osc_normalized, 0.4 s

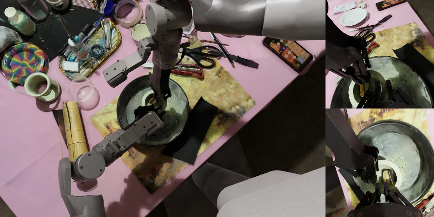R 330 132 125, -39 23 -89, 92 15 -36, 7. L 295 135 105, 33 -79 -52, -94 -30 -15, 11. Camera 202 167 771, 15 -6 -99, -32 -95 1

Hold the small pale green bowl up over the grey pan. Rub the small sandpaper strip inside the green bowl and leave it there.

[0.091, -0.131, 0.173, 0.004, -0.009, 0.000, -0.68, -0.005, -0.001, -0.178, 0.000, 0.005, 0.001, 1.00]
